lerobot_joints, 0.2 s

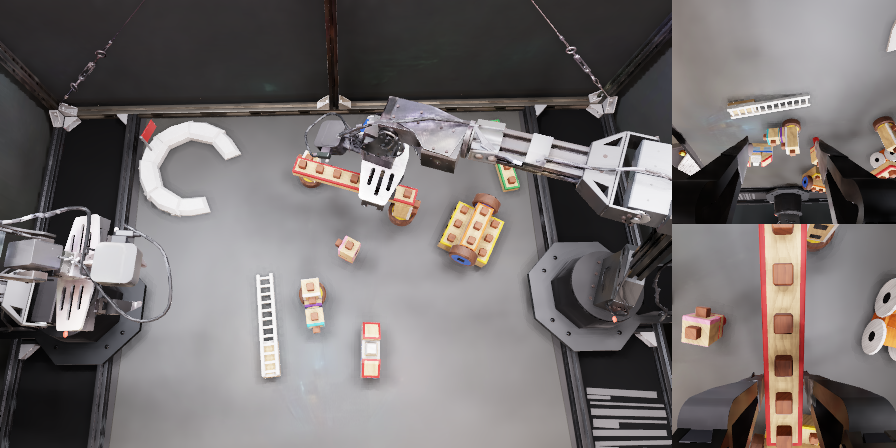R joints -24 15 -4 -1 76 -4, 176 -81 148, 2 7 -100, 94 -33 -1, 31. L joints -3 -50 40 2 76 -3, -1 292 235, 0 -42 -91, 100 -3 1, 51. Camera -146 0 925, 31 0 -95, -3 -100 -1
{"right_j1.pos": -23.7, "right_j2.pos": 15.0, "right_j3.pos": -4.2, "right_j4.pos": -0.9, "right_j5.pos": 76.0, "right_j6.pos": -3.8, "right_grip.pos": 55, "left_j1.pos": -3.4, "left_j2.pos": -50.5, "left_j3.pos": 40.0, "left_j4.pos": 1.7, "left_j5.pos": 76.4, "left_j6.pos": -3.3, "left_grip.pos": 91}

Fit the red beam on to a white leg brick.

{"right_j1.pos": -25.5, "right_j2.pos": 15.9, "right_j3.pos": -6.6, "right_j4.pos": -0.9, "right_j5.pos": 76.4, "right_j6.pos": 1.5, "right_grip.pos": 0, "left_j1.pos": -3.4, "left_j2.pos": -49.2, "left_j3.pos": 39.9, "left_j4.pos": 2.1, "left_j5.pos": 76.2, "left_j6.pos": -3.9, "left_grip.pos": 92}
